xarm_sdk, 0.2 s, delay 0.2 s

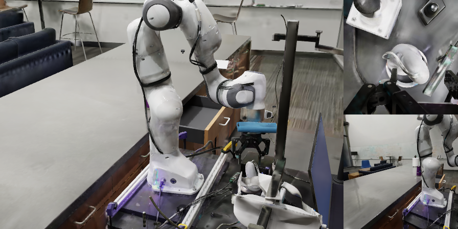R 98 -311 114, -19 -6 -98, -32 95 0, 70. Camera -1197 -534 865, 85 35 -39, 39 -92 0
arm.set_servo_cartesian([98.3, -311.0, 113.9, 179.9, -11.4, -161.5])
arm.set_gripper_position(676)

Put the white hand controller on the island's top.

arm.set_servo_cartesian([92.5, -316.7, 82.6, 179.9, -12.1, -163.1])
arm.set_gripper_position(678)
